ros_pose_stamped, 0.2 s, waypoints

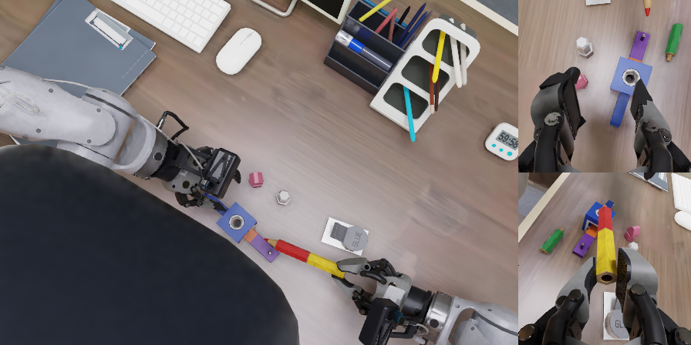R 247 -167 159, -12 96 -27, 92 21 33, 19. L 257 64 153, 15 -73 -66, -99 -16 -5, 45. Camera 194 -44 967, 15 9 -98, 54 -84 0
right_pose: {position: {x: 0.2468, y: -0.1673, z: 0.1592}, orientation: {x: -0.415, y: -0.680, z: -0.473, w: 0.376}}
right_gripper: {position: 0.0186}
left_pose: {position: {x: 0.2567, y: 0.0645, z: 0.1533}, orientation: {x: 0.687, y: -0.599, z: 0.326, w: 0.250}}
left_gripper: {position: 0.0453}

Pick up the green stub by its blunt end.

right_pose: {position: {x: 0.2312, y: -0.1853, z: 0.1421}, orientation: {x: -0.477, y: -0.630, z: -0.459, w: 0.406}}
right_gripper: {position: 0.0000}
left_pose: {position: {x: 0.2292, y: 0.0388, z: 0.1438}, orientation: {x: 0.685, y: -0.641, z: 0.269, w: 0.219}}
left_gripper: {position: 0.0459}
